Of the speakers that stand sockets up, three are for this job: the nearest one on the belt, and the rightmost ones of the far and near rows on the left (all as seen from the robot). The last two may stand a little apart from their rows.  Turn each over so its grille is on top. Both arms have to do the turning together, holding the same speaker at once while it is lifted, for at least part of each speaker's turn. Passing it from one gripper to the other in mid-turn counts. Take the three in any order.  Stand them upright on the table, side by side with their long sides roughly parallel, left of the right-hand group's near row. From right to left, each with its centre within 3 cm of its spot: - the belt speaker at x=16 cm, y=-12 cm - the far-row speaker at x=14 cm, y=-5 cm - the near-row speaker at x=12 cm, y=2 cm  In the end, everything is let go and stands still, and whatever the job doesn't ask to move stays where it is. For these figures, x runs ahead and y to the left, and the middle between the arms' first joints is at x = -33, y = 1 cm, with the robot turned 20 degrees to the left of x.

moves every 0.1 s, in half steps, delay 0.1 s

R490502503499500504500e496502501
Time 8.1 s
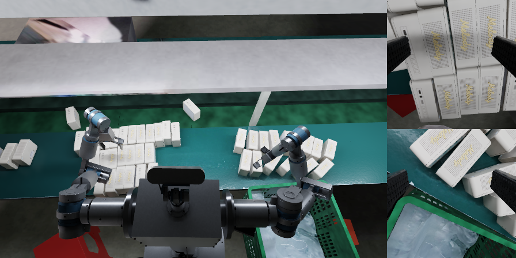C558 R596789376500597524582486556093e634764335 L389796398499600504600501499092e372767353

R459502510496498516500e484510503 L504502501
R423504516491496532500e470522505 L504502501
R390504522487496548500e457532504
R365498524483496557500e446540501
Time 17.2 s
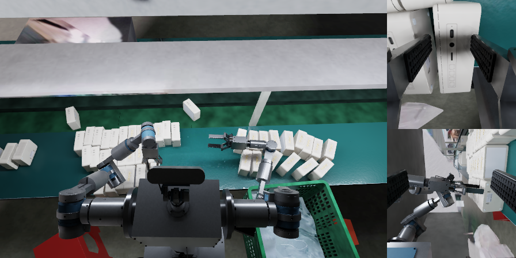C558 R520780403400502508502600500093e589789324 L445814376496599485600504498048e393767359

hold
hold
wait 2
L498498501499500490500
L498496501500500479500
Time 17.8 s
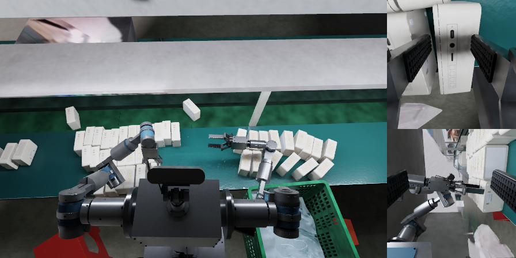C558 R520780403400502508502600500093e589789324 L445814376499599485600501498049e392768358

L506502500500500485518
L516510499500500494518
L512508499500500500512
L500506500
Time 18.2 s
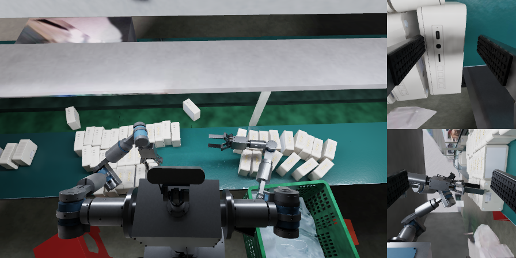C558 R520780403400502508502600500093e589789324 L447815376507599484600493499064e388770356

L496512501500500506500
L496520501501500510500
L496524499500500508500
L494526500500500506500
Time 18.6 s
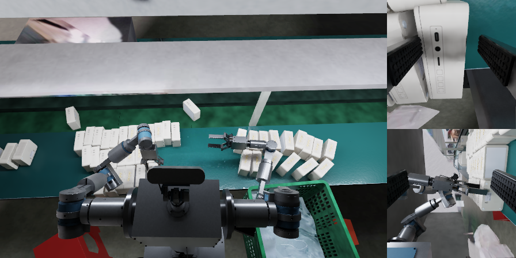C558 R520780403400502508502600500093e589789324 L446819376501599484600498499065e389770356

L496514501
L498514501
L500522500e504516484
L498524501e505518482
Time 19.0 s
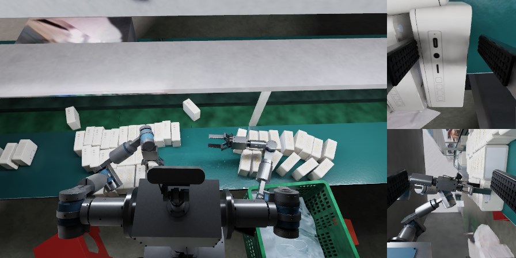C558 R520780403400502508502600500093e589789324 L445823376499599484600500499065e389771355

L498522499
L499512498500500500460
L500502500500500500460
L501500502500500500460
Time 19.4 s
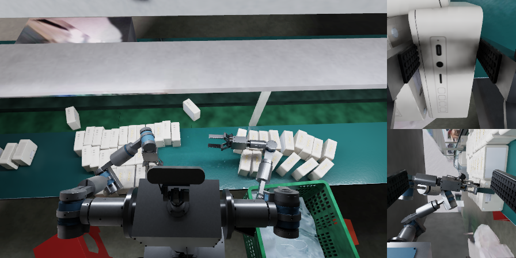C558 R520780403400502508502600500093e589789324 L445826376500599485600500499046e389773353

L500500500500500500460
L500500500500500500460
L500500500500500500460
L522476498501500498490
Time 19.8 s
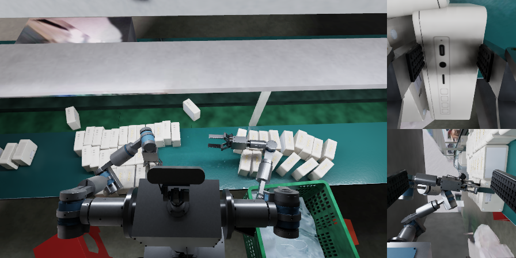C558 R520780403400502508502600500093e589789324 L445826376500599485600500499046e390773353

L543450498500500494490
L563432501501500489490
L570422503500500485490
L563436515501500475490
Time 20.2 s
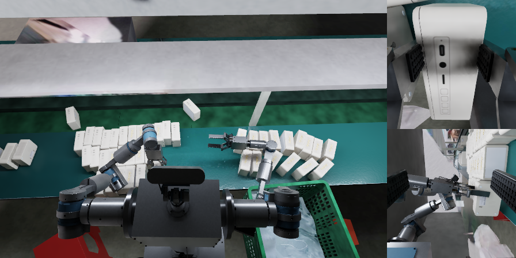C558 R520780403400502508502600500093e589789324 L455816375505599484600495500046e396771356

L551452527503498466490
L540464530502498464490
L534472530500498465490
L534472530500498465490
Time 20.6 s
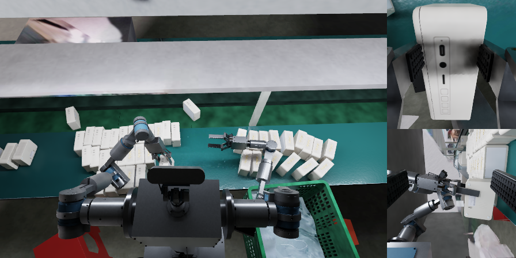C558 R520780403400502508502600500093e589789324 L466805381529595486596471500046e396770356

L534472530502498464490
L534472530502496464490e473516479
L534472530500496465490e477516479
L534472530500498465490
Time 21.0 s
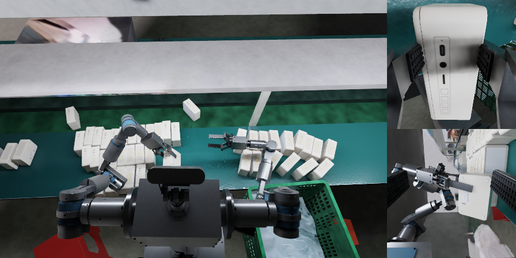C558 R520780403400502508502600500093e589789324 L474799387554583487584446500046e391774351

L534470530500498465490
L534470530500498465490
L532470530500496465490
L532470530500496463490
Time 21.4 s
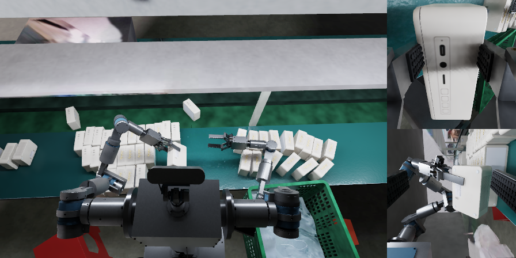C558 R520780403400502508502600500093e589789324 L480793394574566489566425501046e390778346

L534470530500498463490
L534470532500498465490
L534468532500496465490
L534468530500496463490
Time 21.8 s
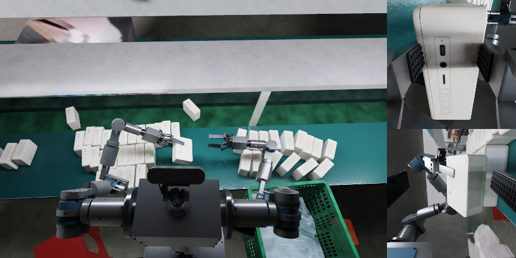C558 R520780403400502508502600500093e589789324 L488788401590543490543410501046e393781341

L534468530500498463490
L534468530500498465490
L534468530500498465490e509498502
L529470527499498467490e502496508
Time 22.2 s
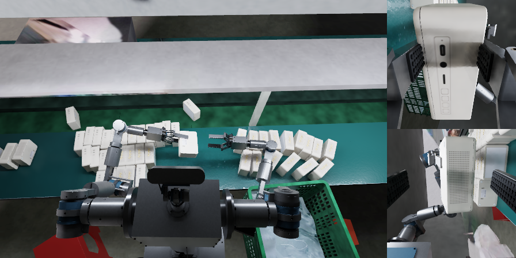C558 R520780403400502508502600500093e589789324 L496781407598516492516401500046e398782339

L521476523499498473490
L510486514500498485490
L503494503
hold
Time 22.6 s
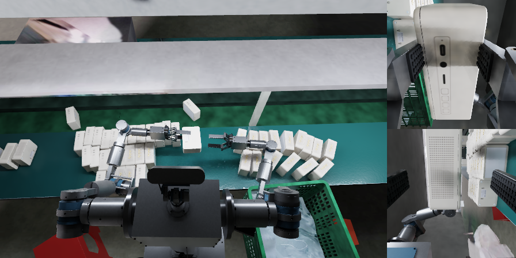C558 R520780403400502508502600500093e588789324 L499777411600501493501400500046e399782341

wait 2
R489496499501502502494
R480494502501502502494
R475494501500502500495
R475494501 Le481498506
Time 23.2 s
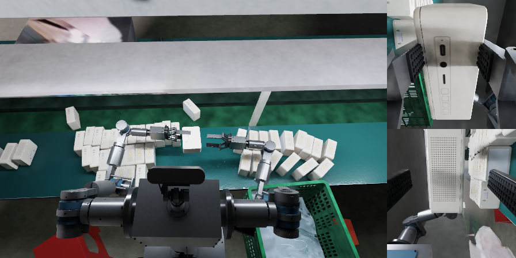C558 R517778404400500509500600501087e587789323 L499777411600501493501400500046e399782340

R475494501498502501500 Le476498505
R476494503
R474496503500502500486
R473496501500502500486
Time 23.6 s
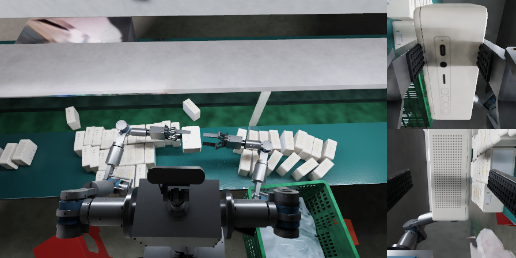C558 R512777405401500511500600500085e583789322 L499777411600501494501400500046e396782341

R473498501500502500491
R474500503 Le485498504
R486500502500500500460 Le485498504
R498500499500500500460
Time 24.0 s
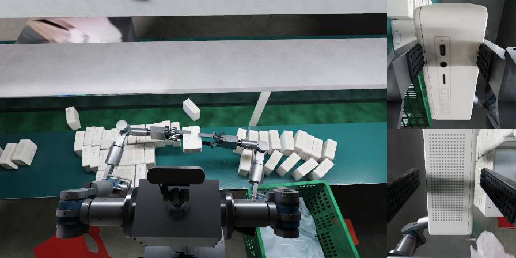C558 R507776405401500512500600500066e580790321 L500777411600500493500400500046e395782341

R500500500500500500460
R500500500500500500460
R500500500500500500460
R500500500500500500460
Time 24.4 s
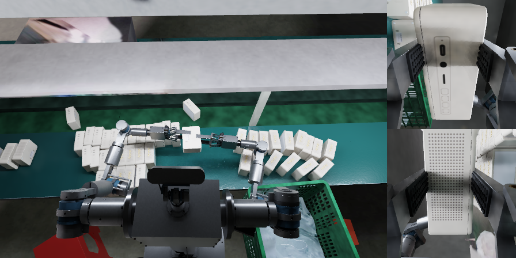C558 R507777405401501512501600500046e580790321 L499777411600500494500400500046e394781341

L500500500500500500536
L500500500500500500536
L500500500500500500532
L500500500500500500513
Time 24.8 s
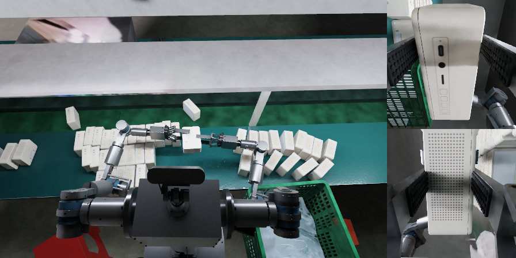C558 R507777405401501512501600500046e580790321 L499777411600500494500400500073e394781341

hold
hold
hold
hold
R510502499500500492490 L490500501501500504514
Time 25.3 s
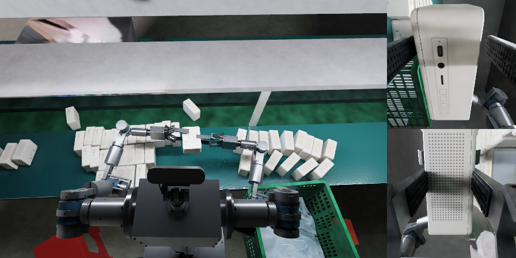C558 R507777405401501512501600500046e581790321 L499777411600500494500400500079e394781341

R521504500499502482490 L478500502502498506514
R526506503498502480490 L474502503502496508510
R526506503498502480490 L473502501502496508500
R521512500499504473490 L473504501503496510500
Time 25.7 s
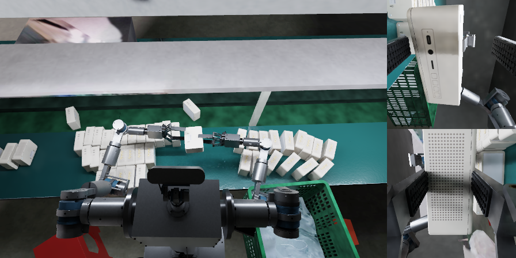C558 R511778406402513514512599498046e584789322 L495776412600504495504400499092e391782341

R518518497500504471490 L476504503503496510500
R513524496500504471490 L479508506506494513500
R510528497497504470490 L480512510507494519500
R510528497499504469490 L485518513509492524500
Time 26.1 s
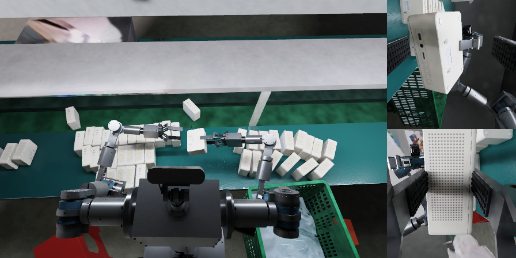C558 R514782405407534516534594496046e589789324 L490777413599514500514401497092e387782339

R510526497500502471490 L488522516510488528500
R509526495498502471490 L488524516510488528500
R510524497499504469490 L488522516510488528500
R510526497499504469490 L488522516510488528500
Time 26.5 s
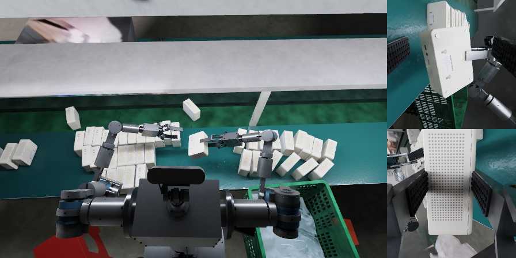C558 R516788403418554517554584493046e592787328 L487781416594534509535406492092e383782340

R512526497500504471490 L490522515510490528500
R512524497500504471490 L490520515510490528500
R510524497498504471490 L488520516510488528500
R507524496497502470490 L488522516510488528500
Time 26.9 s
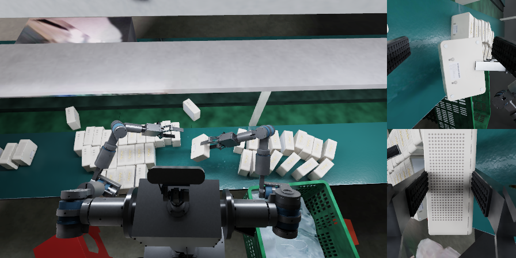C558 R519794402433572518572569490046e592784334 L485787419583552520554417490092e382780342

R509524495499502469490 L488520516511490530500
R510524497500504471490 L487520518511488530500
R510524497498504471490 L489518518510488528500
R510524497497502470490 L488520516510490528500
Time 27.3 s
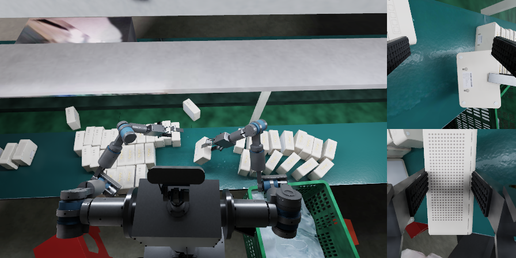C558 R522800401454587519586549486046e589779341 L481792423565569533575434491092e385778346

R510524497499502469490 L488518516510490528500
R510524497500504471490 L488516516510490528500
R510522497498504471490 L490516515510490526500
R510520497499502473490 L492516515509490524500
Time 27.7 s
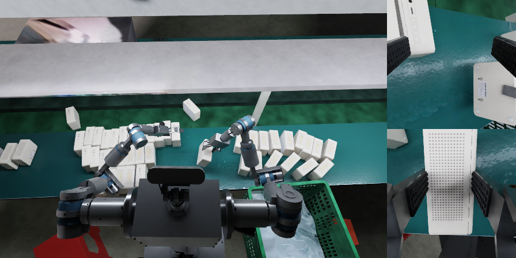C558 R523805400473594518594530484046e585776347 L479795426549577541586449493092e389775350

R507520496499502475490 L491514513509490522500
R507518496500504477490 L493512510508492521500
R506516498500502479490 L493512510506494519500
R506514498499502482490 L493510510505494517500
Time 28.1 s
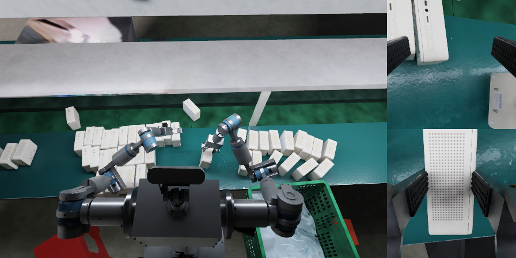C558 R525809400490598518597513482046e580772351 L477799429532581549593465497092e395773354

R506514498499502484490 L493508510506494515500
R504514499499502488490e474500497 L494508508506494513500e530500497
R502512499500502492490e477506492 L496508507504494513500e534502496
R500506500 L499504502502498508500
